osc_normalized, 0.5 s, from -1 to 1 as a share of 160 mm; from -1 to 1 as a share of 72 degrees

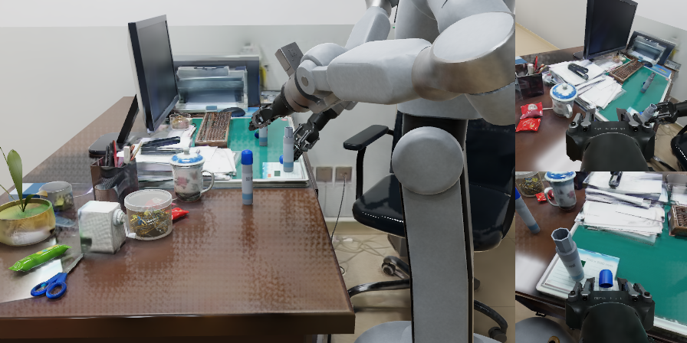R 393 -115 29, 52 39 -76, 61 -80 0, 45. L 371 141 198, 68 -53 -51, -49 -84 23, 43. Camera -62 1186 488, 36 -87 -34, -92 -38 -1

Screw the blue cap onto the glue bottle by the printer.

[0.002, 0.002, -0.001, 0.000, 0.000, 0.000, 1.00, 0.130, -0.242, 0.314, -0.074, 0.112, -0.110, 0.18]
